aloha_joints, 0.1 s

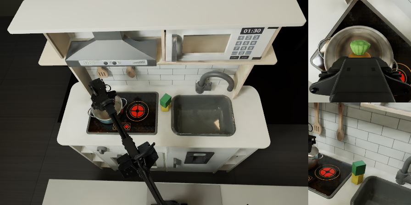R joints 30 33 -42 1 92 -7, 381 222 128, 12 9 -99, 60 -80 0, 37. Camera 0 -1 797, 49 5 -87, -1 -100 -7
[0.519, 0.570, -0.742, 0.016, 1.602, -0.126, 0.72]

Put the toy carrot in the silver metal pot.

[0.523, 0.601, -0.720, 0.017, 1.569, -0.129, 0.00]
